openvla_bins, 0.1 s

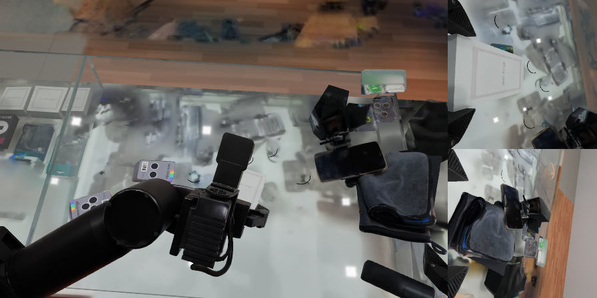R 384 151 636, -13 -41 90, 98 -18 6, 103. L 20 106 736, 16 2 99, 95 28 -16, 92. Camera 804, 0 -50 -87

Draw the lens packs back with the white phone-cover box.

128 128 128 128 128 128 255 128 126 124 128 128 128 126
